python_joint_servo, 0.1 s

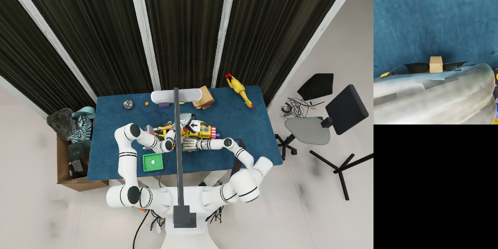R joints 27 -111 64 -75 109 41 77, 344 -41 23, -1 0 -100, 13 99 -1, 19, tips -5 93 118, -20 111 147, -18 82 83, -33 77 73, -53 77 67. L joints -93 -89 -8 -94 2 55 14, 441 -75 160, -10 -68 -73, 99 -14 0, 73, tips -3 73 152, 11 140 162, 19 77 104, 39 77 99, 54 76 80. Camera -154 7 1356, 45 -3 -89, -6 -100 0
right.servo_j([0.476, -1.932, 1.113, -1.300, 1.910, 0.710, 1.335])
right.gripper.move(0.019)
right.move_thumb(-0.005, 0.093, 0.118)
right.move_index(-0.020, 0.111, 0.147)
right.move_middle(-0.018, 0.082, 0.083)
right.move_ring(-0.033, 0.077, 0.073)
right.move_little(-0.053, 0.077, 0.067)
left.servo_j([-1.626, -1.548, -0.132, -1.639, 0.026, 0.962, 0.245])
left.gripper.move(0.073)
left.move_thumb(-0.003, 0.073, 0.152)
left.move_index(0.011, 0.140, 0.162)
left.move_middle(0.019, 0.077, 0.104)
left.move_ring(0.039, 0.077, 0.099)
left.move_little(0.054, 0.076, 0.080)

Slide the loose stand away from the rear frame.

right.gripper.move(0.000)
left.servo_j([-1.630, -1.531, -0.136, -1.653, 0.017, 0.962, 0.249])
left.gripper.move(0.028)
